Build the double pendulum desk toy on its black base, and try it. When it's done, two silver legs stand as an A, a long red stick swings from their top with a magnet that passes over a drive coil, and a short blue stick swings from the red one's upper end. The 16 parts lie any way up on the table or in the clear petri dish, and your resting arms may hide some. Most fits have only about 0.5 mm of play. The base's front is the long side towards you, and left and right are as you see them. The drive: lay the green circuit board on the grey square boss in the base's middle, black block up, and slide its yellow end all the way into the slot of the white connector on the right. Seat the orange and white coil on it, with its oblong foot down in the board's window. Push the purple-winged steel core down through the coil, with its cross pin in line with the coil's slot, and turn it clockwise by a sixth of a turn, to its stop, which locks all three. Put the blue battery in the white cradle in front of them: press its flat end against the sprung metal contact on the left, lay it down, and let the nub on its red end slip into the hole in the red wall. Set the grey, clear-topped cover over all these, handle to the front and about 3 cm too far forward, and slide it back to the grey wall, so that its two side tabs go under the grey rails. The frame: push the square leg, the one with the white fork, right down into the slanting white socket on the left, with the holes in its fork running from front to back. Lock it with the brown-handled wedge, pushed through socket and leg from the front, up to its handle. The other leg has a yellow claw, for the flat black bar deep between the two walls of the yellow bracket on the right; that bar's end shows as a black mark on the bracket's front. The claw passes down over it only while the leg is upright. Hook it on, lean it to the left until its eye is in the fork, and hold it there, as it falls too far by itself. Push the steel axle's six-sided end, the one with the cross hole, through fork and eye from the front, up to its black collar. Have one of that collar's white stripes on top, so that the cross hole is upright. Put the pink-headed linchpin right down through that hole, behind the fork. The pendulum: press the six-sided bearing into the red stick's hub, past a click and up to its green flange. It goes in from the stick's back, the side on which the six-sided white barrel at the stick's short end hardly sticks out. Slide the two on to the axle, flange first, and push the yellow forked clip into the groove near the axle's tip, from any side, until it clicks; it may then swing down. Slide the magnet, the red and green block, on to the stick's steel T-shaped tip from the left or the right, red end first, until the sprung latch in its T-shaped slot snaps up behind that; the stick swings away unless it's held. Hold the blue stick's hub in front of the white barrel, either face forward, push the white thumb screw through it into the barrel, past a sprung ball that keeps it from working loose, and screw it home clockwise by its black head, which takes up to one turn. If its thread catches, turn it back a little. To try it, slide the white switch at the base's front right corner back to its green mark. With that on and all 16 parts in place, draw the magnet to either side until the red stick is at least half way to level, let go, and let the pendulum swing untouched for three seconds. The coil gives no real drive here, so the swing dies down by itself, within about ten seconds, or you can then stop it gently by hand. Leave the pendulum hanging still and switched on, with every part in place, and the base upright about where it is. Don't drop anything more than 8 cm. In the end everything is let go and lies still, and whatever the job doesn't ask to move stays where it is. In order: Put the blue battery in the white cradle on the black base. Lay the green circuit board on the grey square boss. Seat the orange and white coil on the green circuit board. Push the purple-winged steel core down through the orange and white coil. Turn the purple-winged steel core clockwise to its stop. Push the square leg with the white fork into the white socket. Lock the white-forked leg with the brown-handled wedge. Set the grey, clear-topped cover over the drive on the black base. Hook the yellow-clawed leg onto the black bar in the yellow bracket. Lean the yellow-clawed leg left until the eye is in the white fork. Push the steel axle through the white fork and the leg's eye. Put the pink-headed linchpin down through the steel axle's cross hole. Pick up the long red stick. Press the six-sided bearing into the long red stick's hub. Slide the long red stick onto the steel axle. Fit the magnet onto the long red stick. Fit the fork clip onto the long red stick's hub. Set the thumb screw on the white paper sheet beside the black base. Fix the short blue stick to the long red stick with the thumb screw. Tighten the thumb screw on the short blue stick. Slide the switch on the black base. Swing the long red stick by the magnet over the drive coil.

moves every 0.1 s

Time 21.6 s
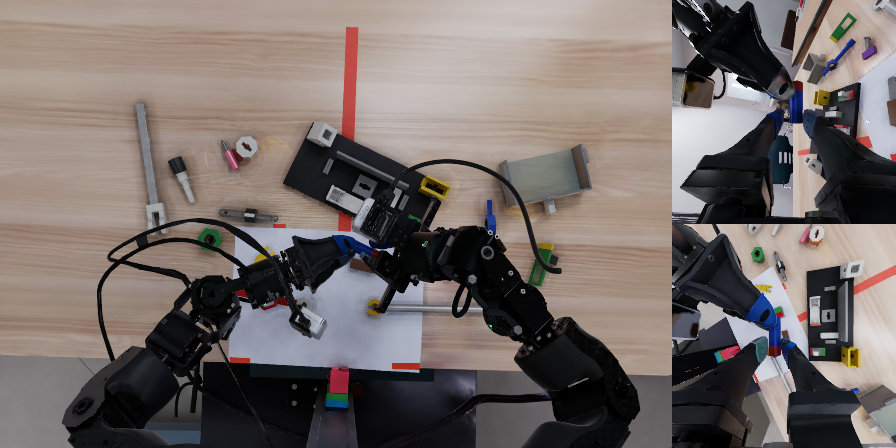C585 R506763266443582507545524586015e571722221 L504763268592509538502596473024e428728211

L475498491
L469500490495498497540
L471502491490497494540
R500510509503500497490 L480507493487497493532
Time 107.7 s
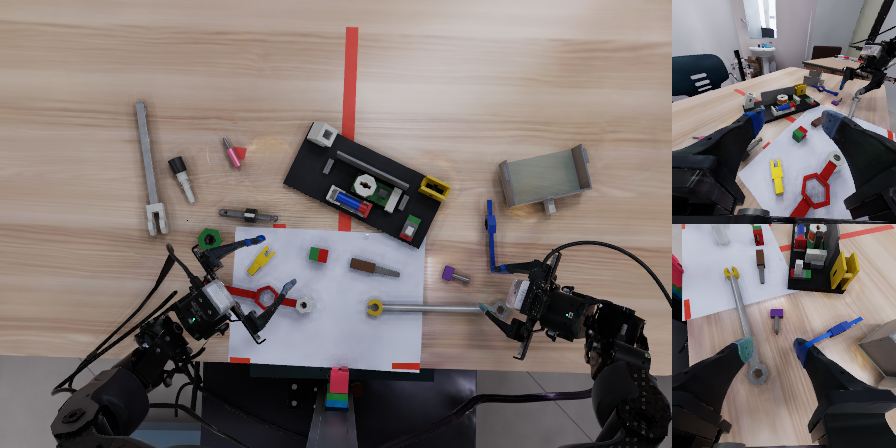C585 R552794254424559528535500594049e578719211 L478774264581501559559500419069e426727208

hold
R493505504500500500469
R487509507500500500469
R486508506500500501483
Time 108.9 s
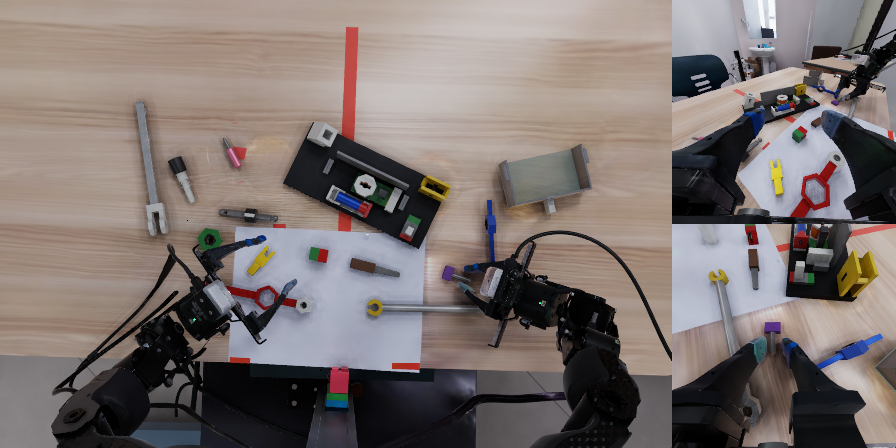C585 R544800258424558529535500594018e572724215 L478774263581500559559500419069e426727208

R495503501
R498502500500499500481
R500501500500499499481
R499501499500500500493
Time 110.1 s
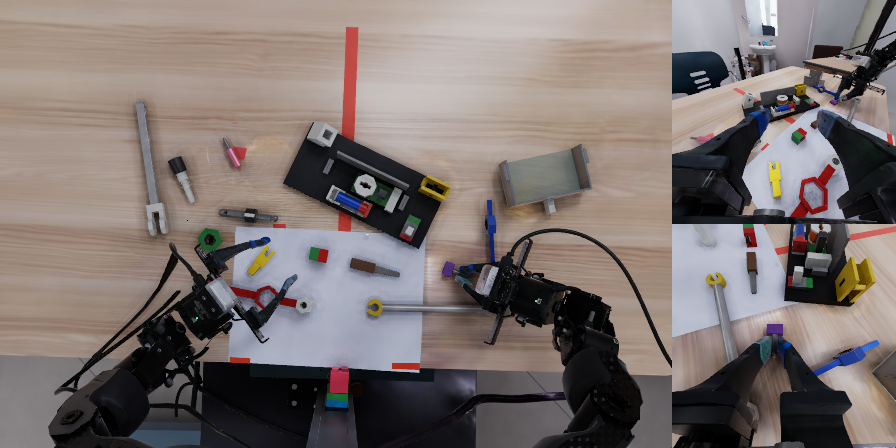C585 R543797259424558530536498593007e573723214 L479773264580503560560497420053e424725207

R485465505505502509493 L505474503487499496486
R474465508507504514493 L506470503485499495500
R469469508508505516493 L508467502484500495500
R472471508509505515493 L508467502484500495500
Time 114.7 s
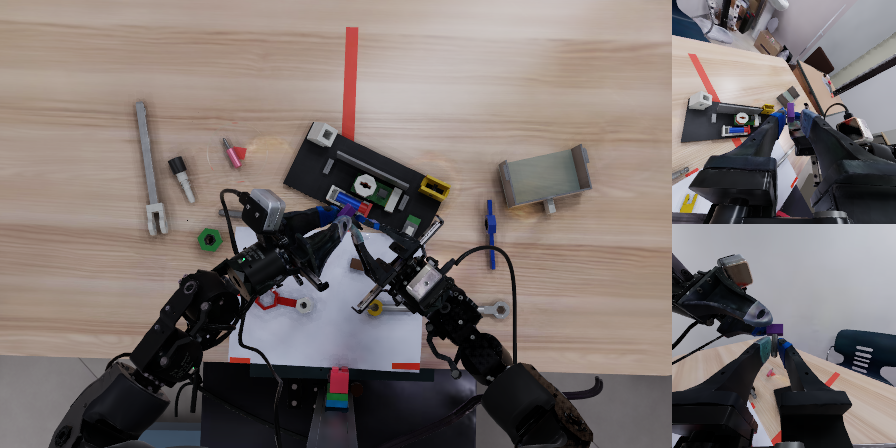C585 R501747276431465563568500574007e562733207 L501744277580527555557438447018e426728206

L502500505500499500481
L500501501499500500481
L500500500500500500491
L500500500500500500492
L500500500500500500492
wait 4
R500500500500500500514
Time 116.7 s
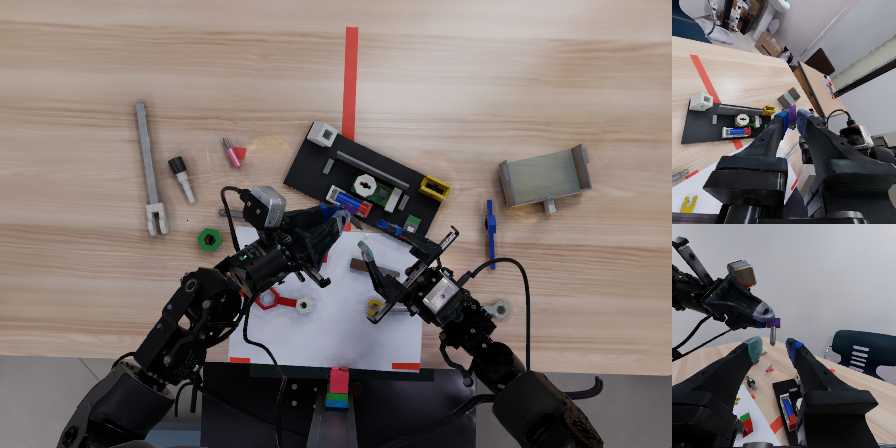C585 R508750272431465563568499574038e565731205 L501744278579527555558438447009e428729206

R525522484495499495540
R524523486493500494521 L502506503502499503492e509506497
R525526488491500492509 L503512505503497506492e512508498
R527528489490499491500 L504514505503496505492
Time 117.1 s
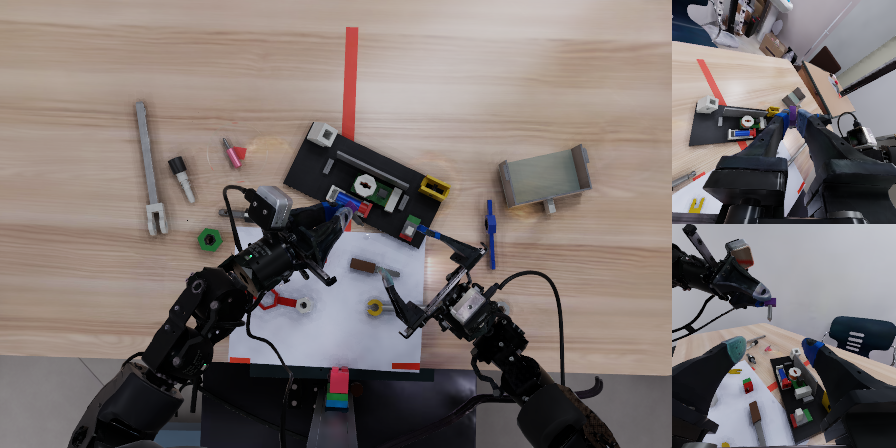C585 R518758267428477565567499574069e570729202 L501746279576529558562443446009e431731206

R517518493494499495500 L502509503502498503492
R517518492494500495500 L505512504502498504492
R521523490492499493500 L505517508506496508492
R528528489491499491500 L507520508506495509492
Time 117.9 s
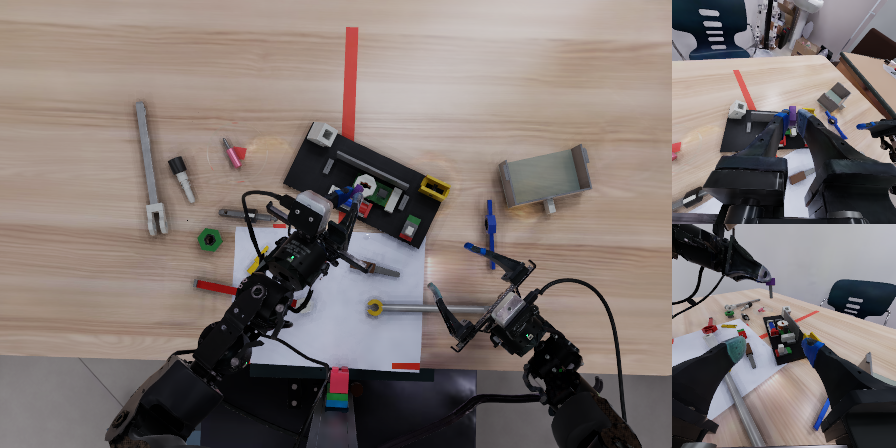C585 R536774263426503567567501574069e574725202 L505764287556536575583476450009e441736208

R500502497 L507518508505496507492
R499502497 L506515507504496506492
R499502497 L504516510507495509491
R499502497 L508518507505496508492
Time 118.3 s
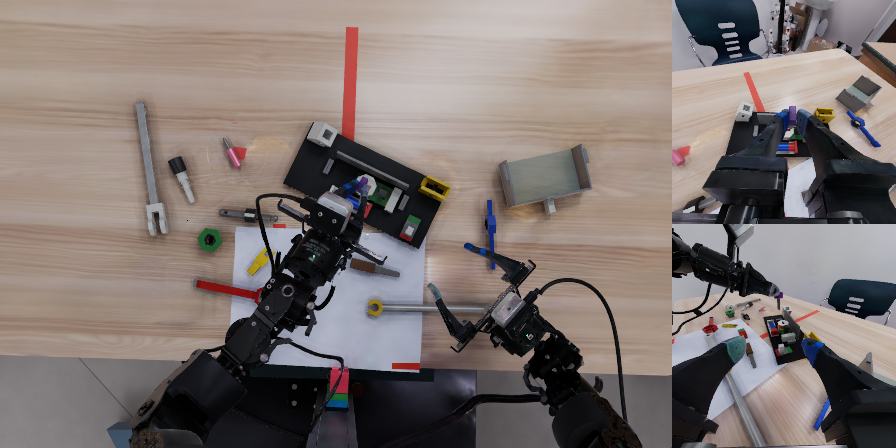C585 R535774262426503567567501574069e574725202 L507771290547536581588490454009e447738210

R500501498 L504511505503497505491
L503508504502499503491
L502508504503499502491
L502509502502499502491
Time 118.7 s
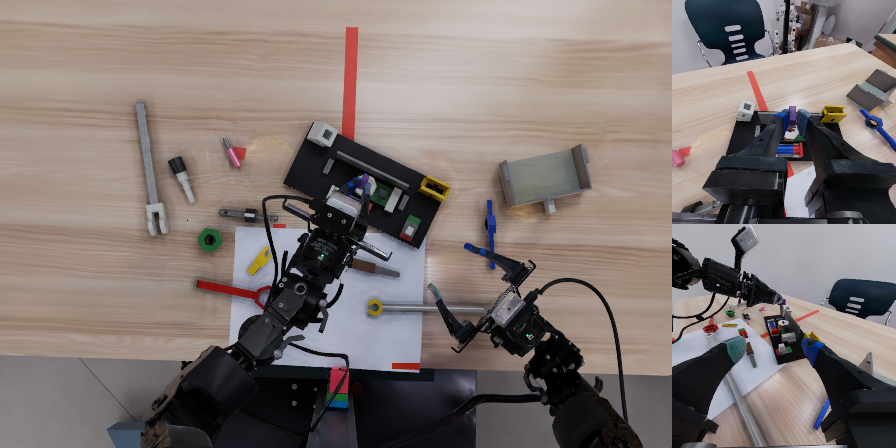C585 R535774262426503567567501574069e574725201 L508776292543536583589496456009e450739212

L503508501
L503506503502499502491
L503505503
L503506502501499501491
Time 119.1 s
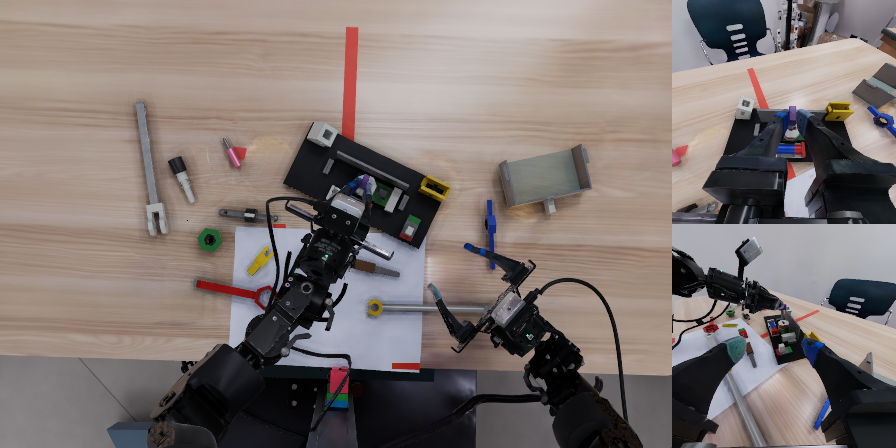C585 R535774262426503567567501574069e574725201 L508779292541536584590498457009e453739212

L502504502
L502501501
L502499501
L502498501
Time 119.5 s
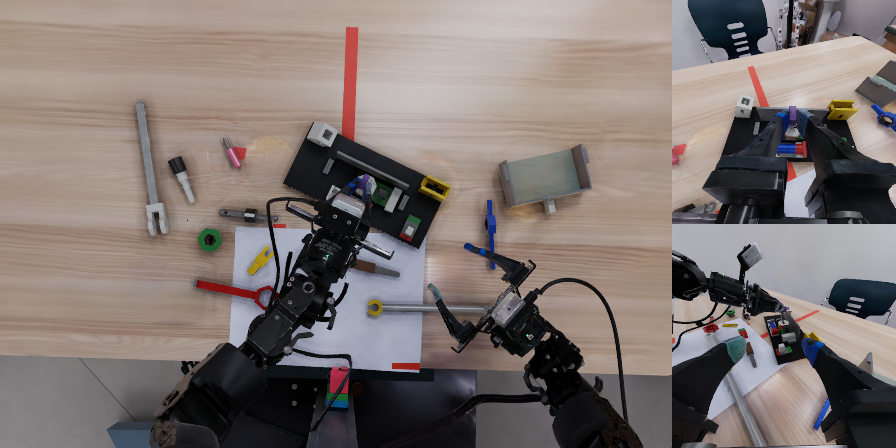C585 R535774262426503567567501574069e574725201 L508780292540536584590499457009e453739212

L502498501
L502498501
L502498501
hold
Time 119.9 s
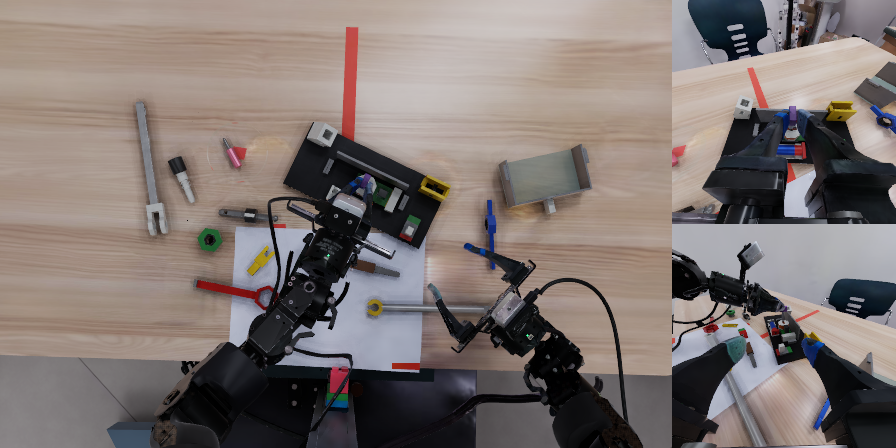C585 R535774262426503567567501574069e574725201 L508780293541535584590499457009e454739213

hold
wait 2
L501503499500499501491
L501506499
L502505498
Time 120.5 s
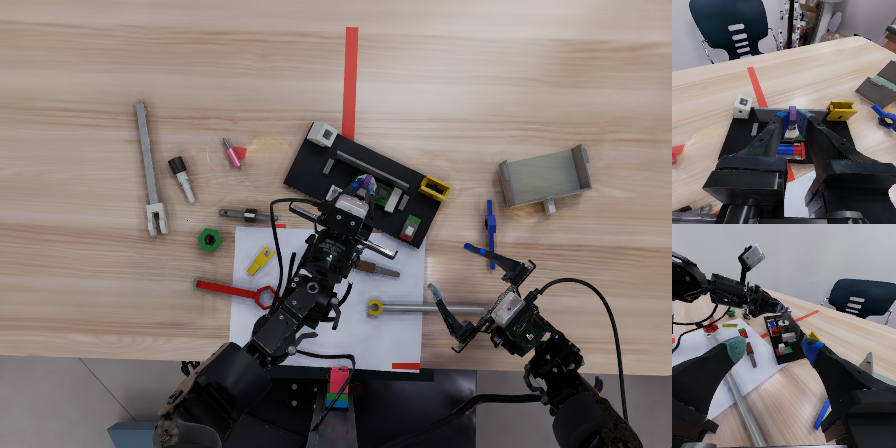C585 R535774262426503567567501574069e574725201 L509781292540536585591499458009e455739213

L500505500
L500506500
L500505500
L500506500
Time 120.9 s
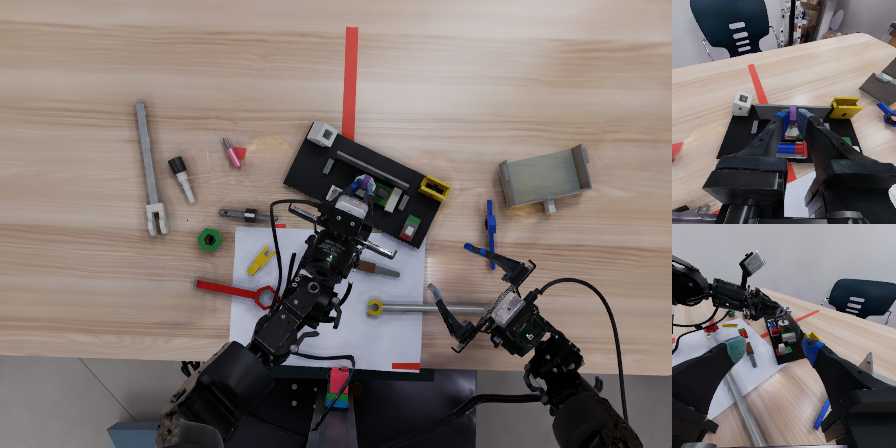C585 R535774262426503567567501574069e574725201 L509783293539535585591500458009e456739213

L501506500
L500505500
L500505500
L500506500e500498507
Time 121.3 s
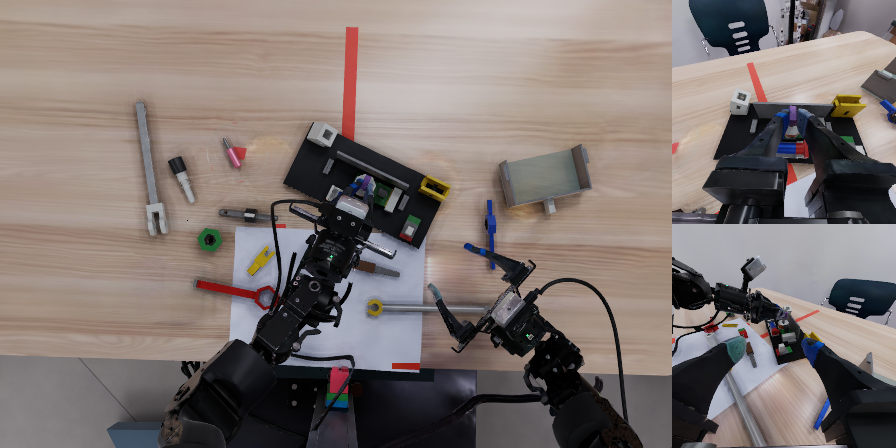C585 R535774262426503567567501574069e574725201 L509785293539535585591500458009e457739214

L500505500e499498507
L500503499
L500502499
L499502499
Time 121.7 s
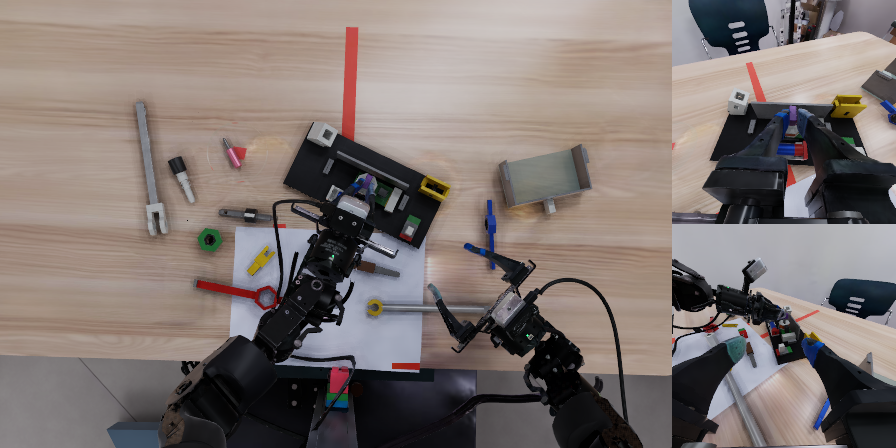C585 R535774262426503567567501574069e574725201 L509785293539535585591500459009e457739215

L499502498
L499502499
L499502499
hold
hold
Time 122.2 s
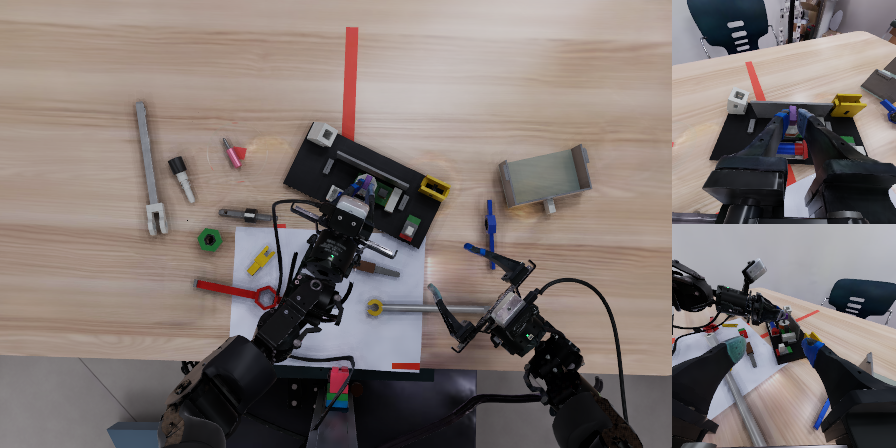C585 R535774262426503567567501574069e574725201 L509786293539535585591500458009e457739215

hold
hold
L500501500
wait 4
L499500501500499500491
L498501501
L498501501
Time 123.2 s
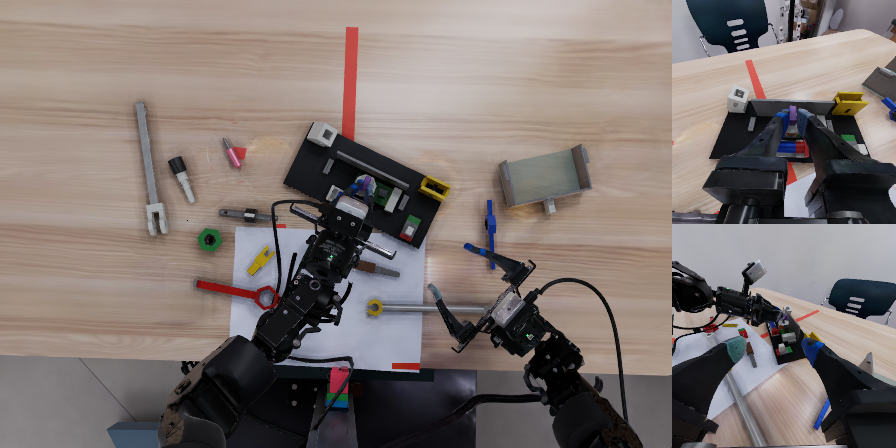C585 R535774262426503567567501574069e574725201 L509786292539536585591500458009e457739215

hold
hold
hold
L500502501
L500506501
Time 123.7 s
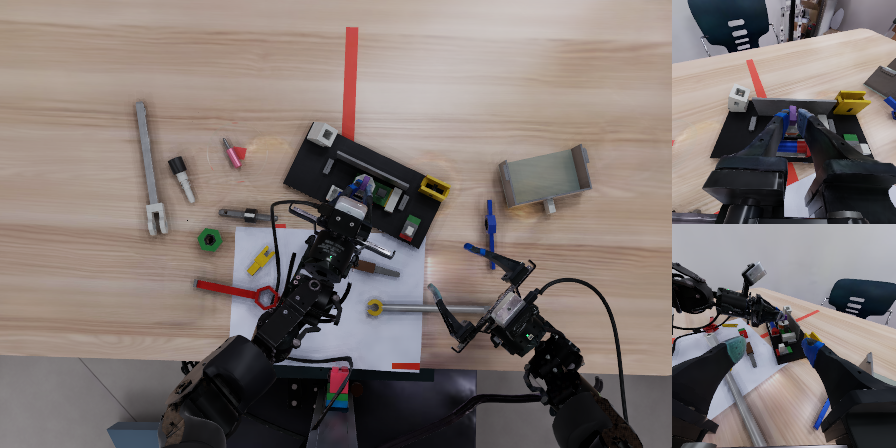C585 R535774262426503567567501574069e574725201 L508787293539535585591500458009e457739216

L501505500
L501507499
L501509498498500499491
L500500500500500500491
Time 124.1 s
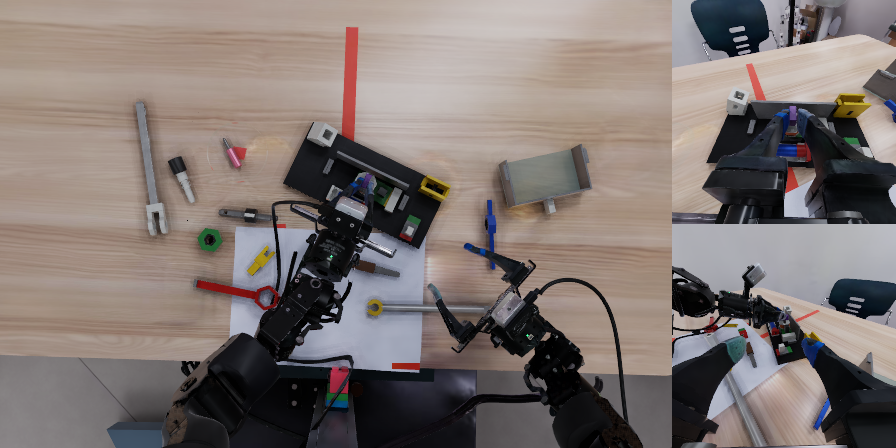C585 R535774262426503567567501574069e574725201 L509787293539532586591500458009e458739216

L500500500500500500491
hold
hold
hold
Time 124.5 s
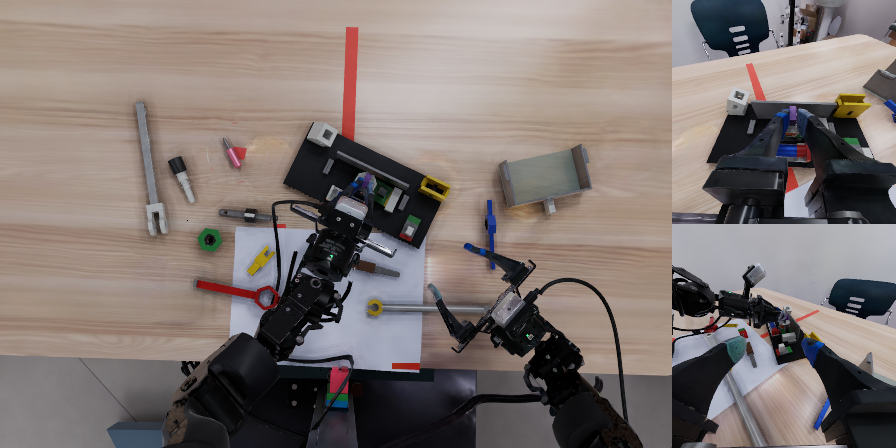C585 R535774262426503567567501574069e574725201 L509787294540532586591500458009e458739216

hold
L499499498498500500492
L499498497497500501492
L499496497497500501492
L500497497497500500492
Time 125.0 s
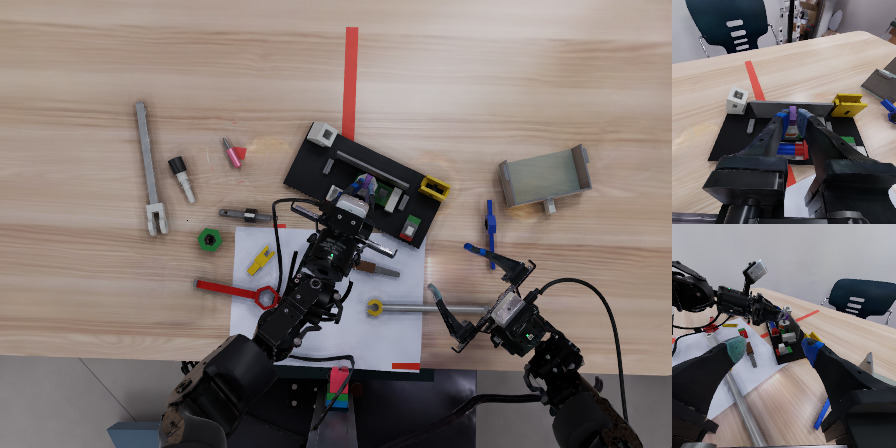C585 R535774262426503567567501574069e574725201 L509786293540536585591499458009e457739216

L500498498
hold
hold
hold
hold
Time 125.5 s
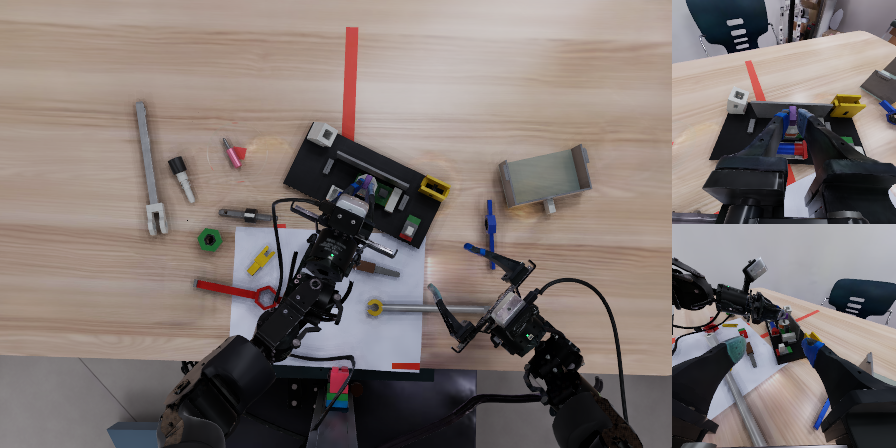C585 R535774262426503567567501574069e574725201 L509785293539536585591499458009e456739215

hold
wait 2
L499500499502500500492
L499500499504500499492
L499501499505500498492
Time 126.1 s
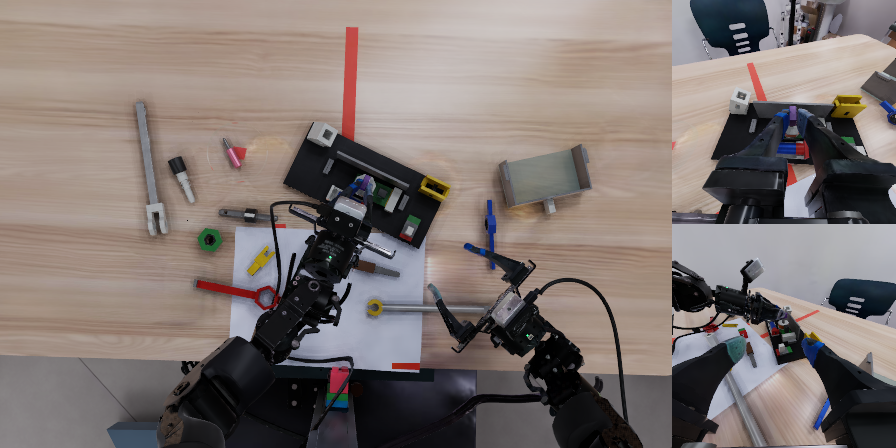C585 R535774262426503567567501574069e574725201 L508785293539533586591500459009e456739215

L499503498504501498492
L502502498
L502500499
L503498500
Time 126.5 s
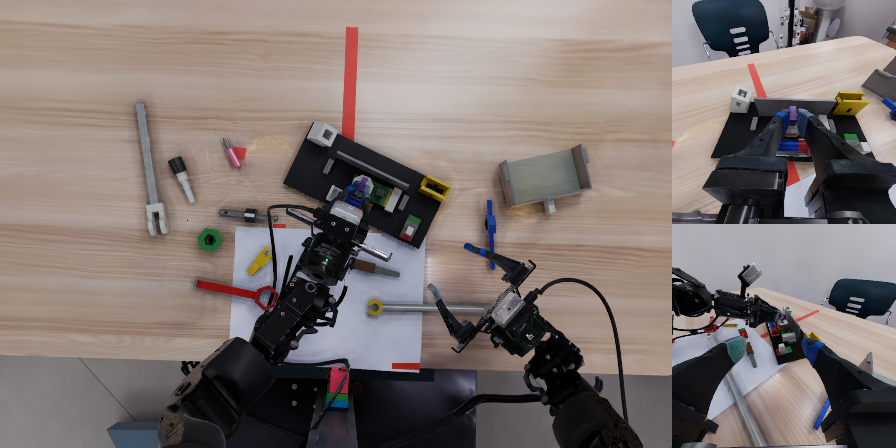C585 R535774262426503567567501574069e574725201 L508786292540531586591500458009e457739215

L503499500
L503499500
L502499500
hold
hold
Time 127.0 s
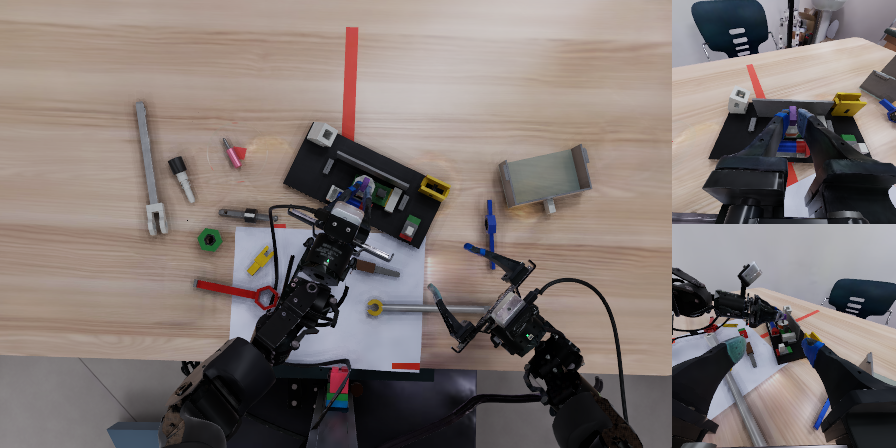C585 R535774262426503567567501574069e574725201 L508786292541530586591499458009e457739215

hold
L500498501501500500492
L501497501502500499492
L500498501
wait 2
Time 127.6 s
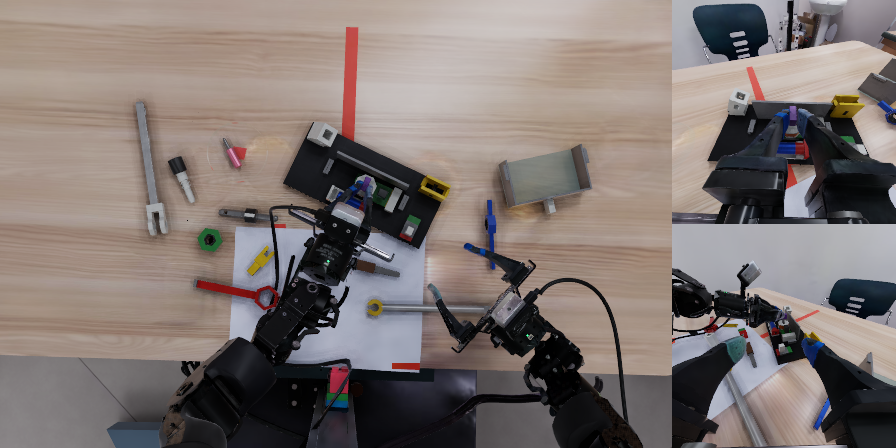C585 R535774262426503567567501574069e574725201 L509785292541528587590499457009e457739215

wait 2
L500503501
L500506500
L500506500
L500505501
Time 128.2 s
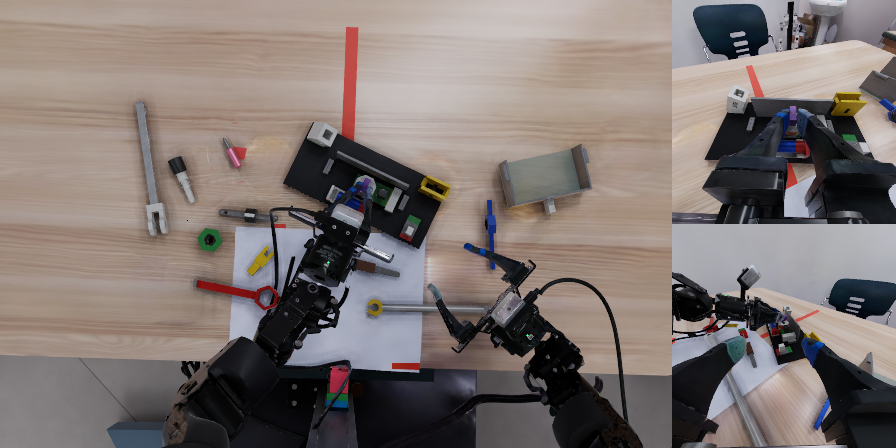C585 R535774262426503567567501574069e574725201 L509787292541528587591499458009e459739215

L499507501
L499507500
L500505500
L500503500
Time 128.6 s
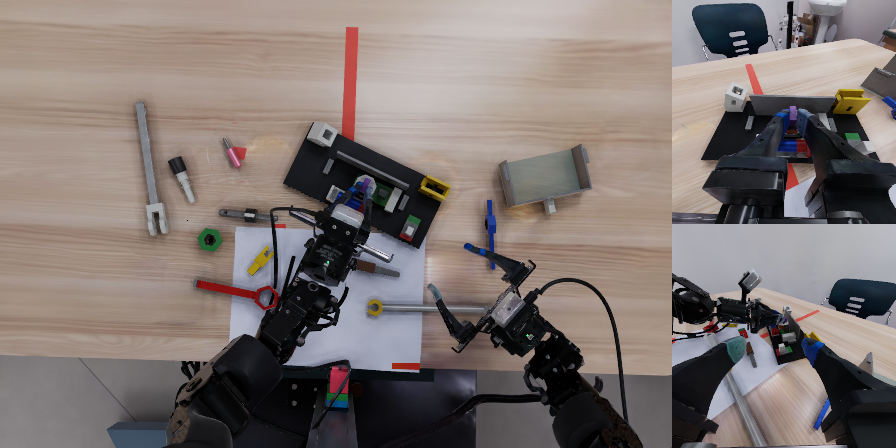C585 R535774262426503567567501574069e574725201 L509788292541527587590499457009e460739216

hold
hold
L499502500
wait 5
L500501499499508501491
L500500499499516501491
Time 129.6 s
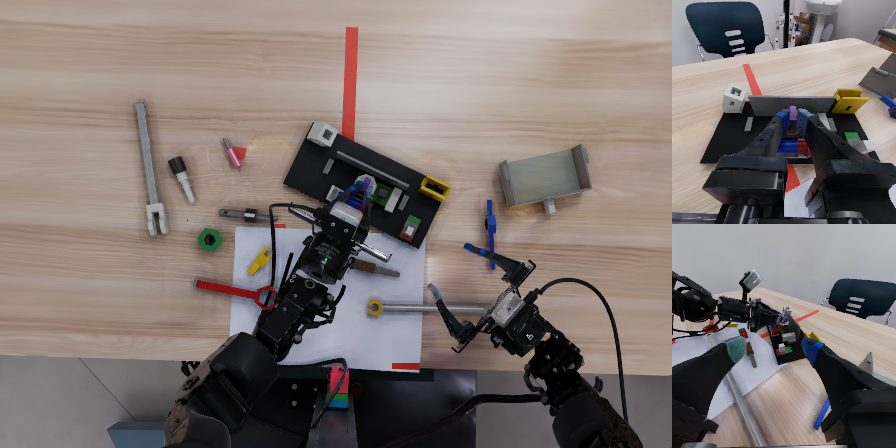C585 R535774262426503567567501574069e574725201 L509788292547528584588498452009e459738218

L501500499500520501491
L501500499501520501491
L501500499501520500491
L500500499501520500491
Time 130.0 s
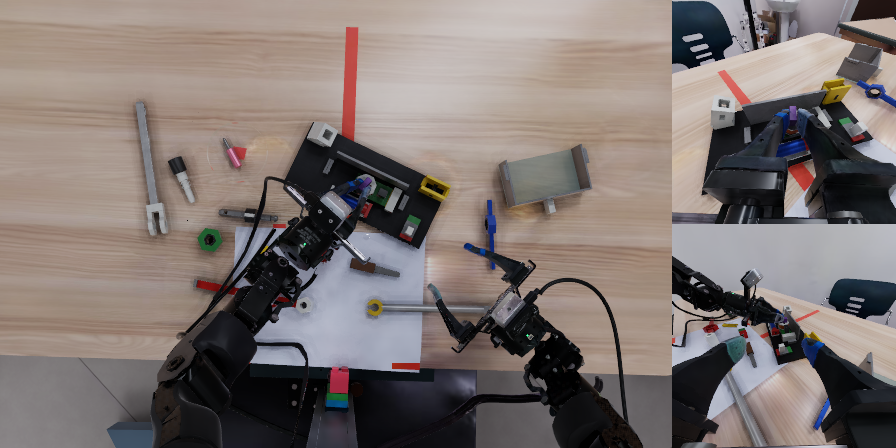C585 R535774262426503567567501574069e574725201 L509788292566528570573498432009e455736223

L500500499501520501491
L500500499501520501491
L500501499501512501491
L499501500500503502491
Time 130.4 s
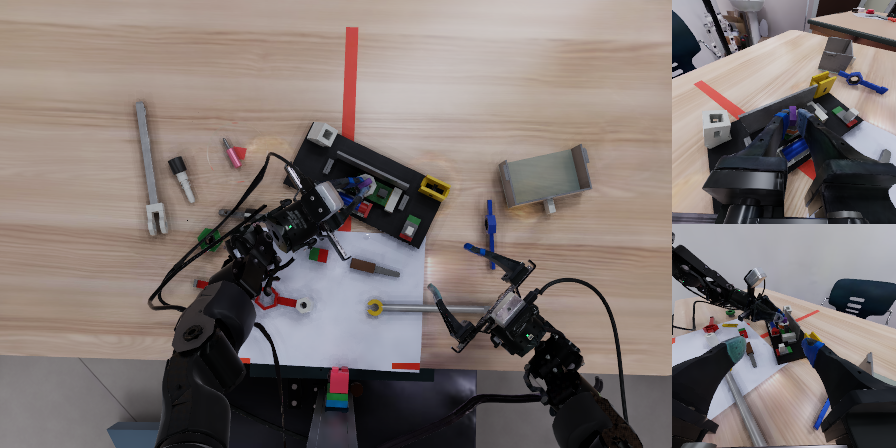C585 R535774262426503567567501574069e574725201 L509788292581529552554499416009e460731233

hold
L502500498e501500500
L501500498e504500501
hold
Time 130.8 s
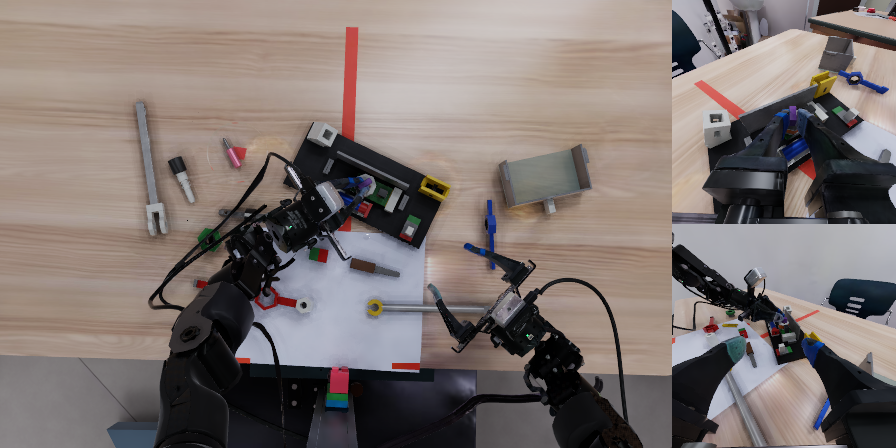C585 R535774262426503567567501574069e574725201 L509788292580529552554499416009e459731232

hold
hold
L501500499500500499514
L501500499500500499508
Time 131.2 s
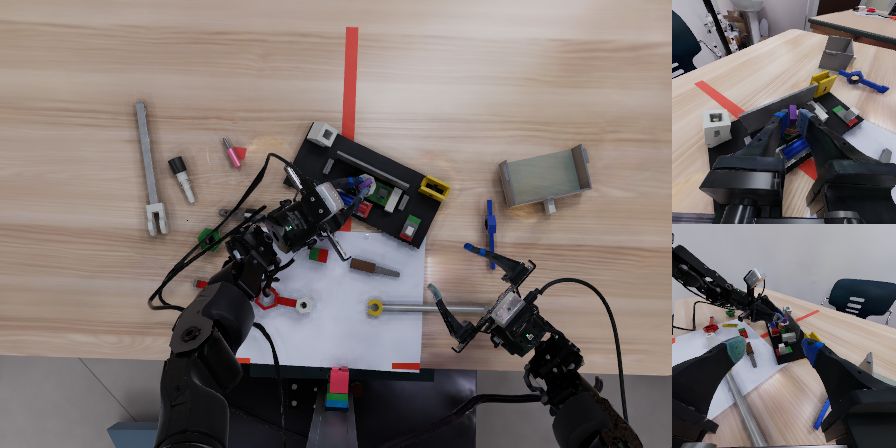C585 R535774262426503567567501574069e574725201 L509789292580529552555499416014e459731232

L501500500500501500505
L502498501
L501498501
L501498501
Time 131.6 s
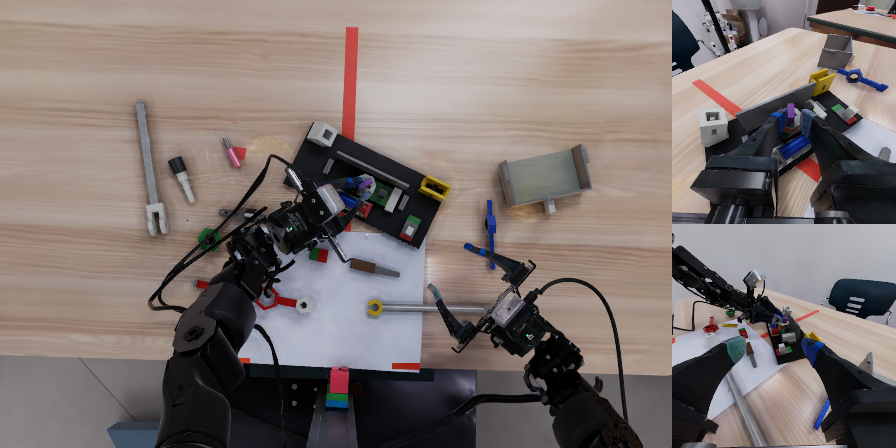C585 R535774262426503567567501574069e574725201 L509789291581529551554499416017e458732232

L491495495
L480495491
L480495490
L490494493497499505514
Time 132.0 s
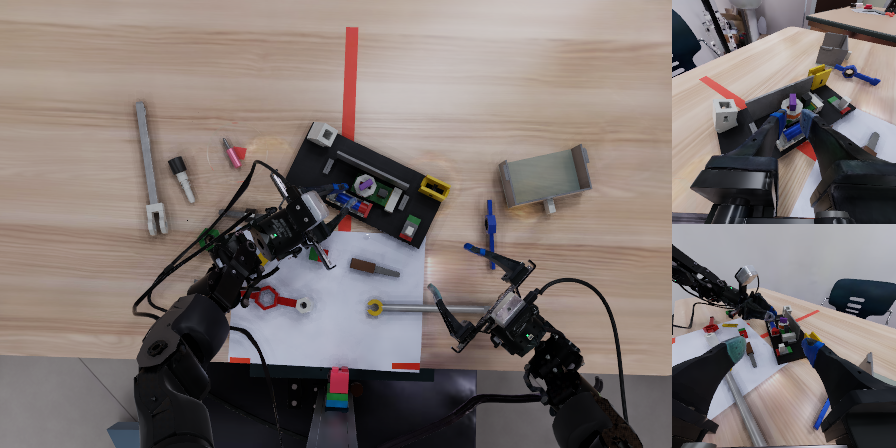C585 R535774262426503567567501574069e574725201 L504788288580532550553500415020e448732228

L495492496493499510514
L499489499492500512509
L503491502492501514500
L506491503492501514500
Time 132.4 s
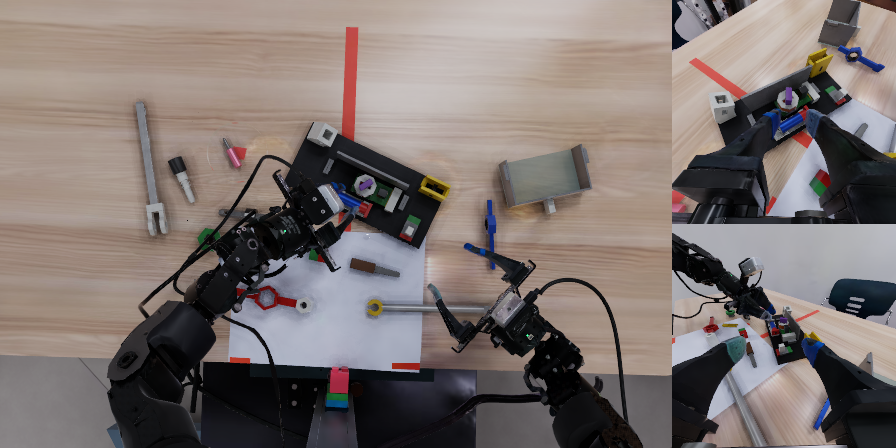C585 R535774262426503567567501574069e574725201 L503787287573552545554498416031e441731225

L504490506493500514500
L502490507493499514500
L503492506492499515500
L505491505492500515500
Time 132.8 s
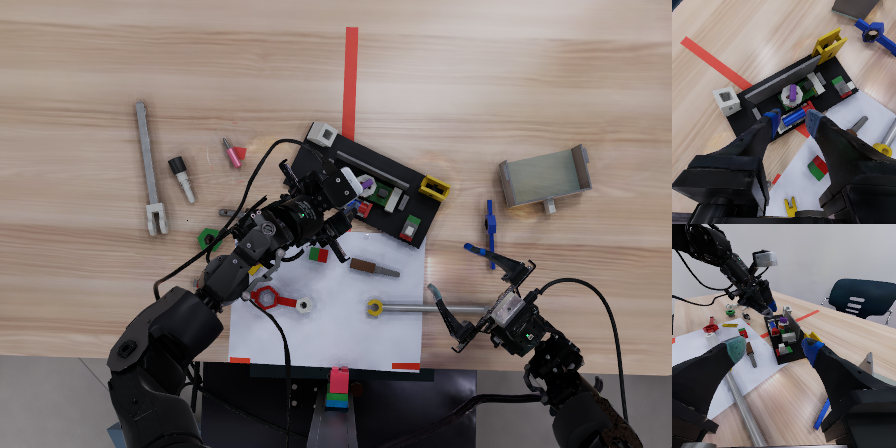C585 R535774262426503567567501574069e574725201 L503785288555575536555500416031e442729230

L509490505492501513500
L507492505493500512500
L505495504494500511500
L502497502497500506500
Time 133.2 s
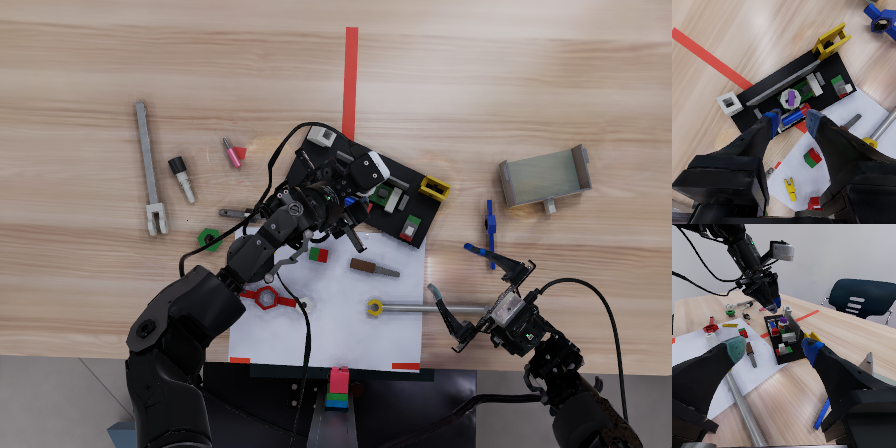C585 R535774262426503567567501574069e574725201 L505783289543586528555500416031e448727236

L501498502
hold
hold
hold
L502506502500500500486
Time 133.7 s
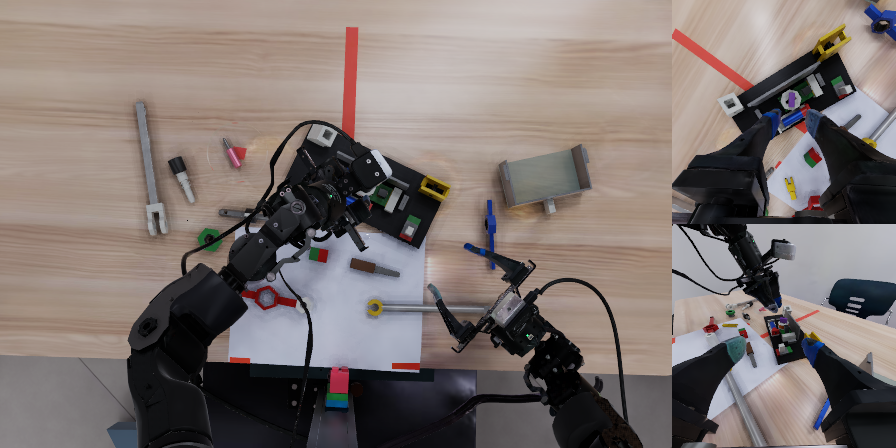C585 R535774262426503567567501574069e574725201 L505783289542587528555500416028e449727236

L505511504500500500486
L506511504500500500492
L505508504
L504507503
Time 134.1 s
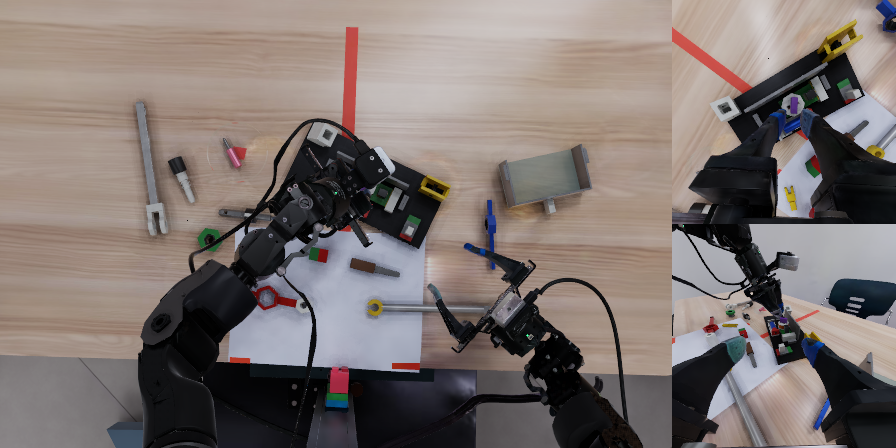C585 R535774262426503567567501574069e574725201 L507787291541587528556500417018e452727237

L504506502
L505506502
L505505503
L505505502
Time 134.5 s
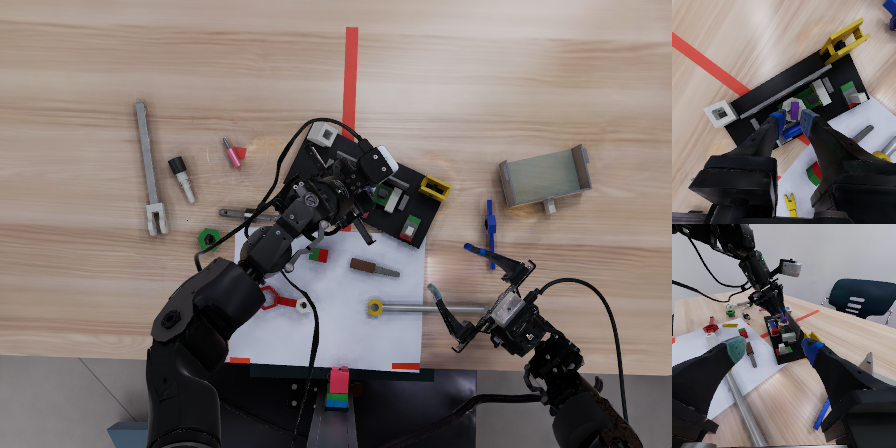C585 R535774262426503567567501574069e574725201 L508789292541587528556500417018e455727238

L503503501500501500482
L501501501500501500482
L501499501500501500492
L501499501501500500491
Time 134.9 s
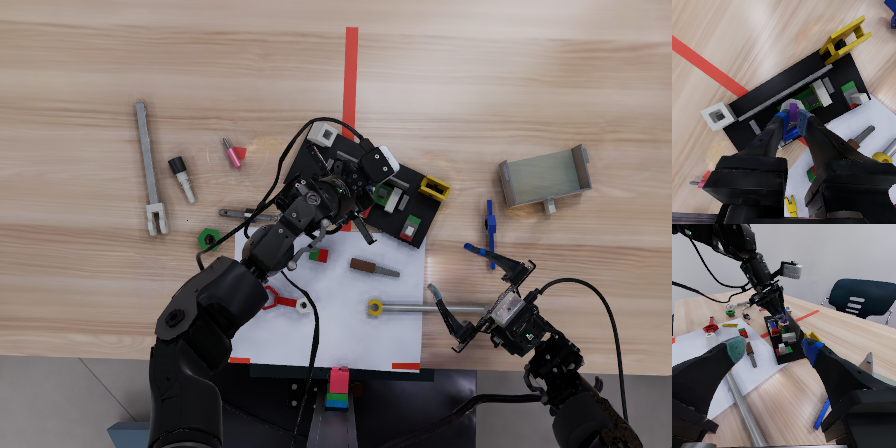C585 R535774262426503567567501574069e574725201 L508790292541587527555500416009e456726239

L501499501501500500491
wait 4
L501499500500508500491
L501499500500516500491
L500499501500518500491
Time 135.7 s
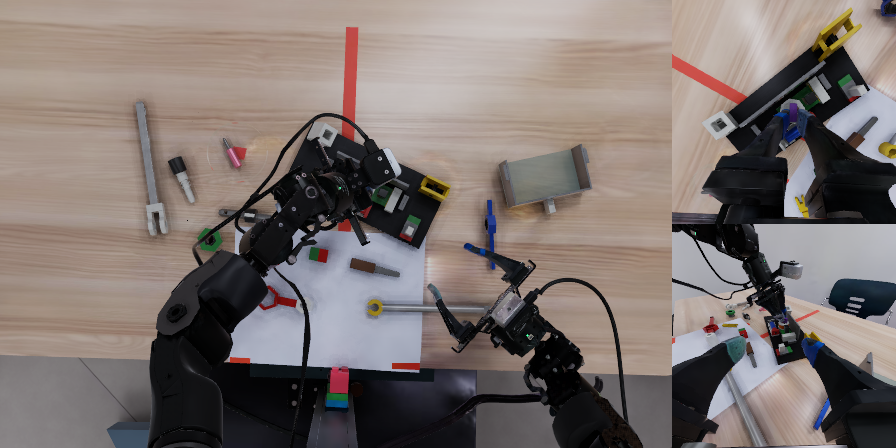C585 R535774262426503567567501574069e574725201 L508790292545587521542501409009e457724241

L500499501500518500491
L501499500500518500491
L501499500499518500491
L501499501499510499491
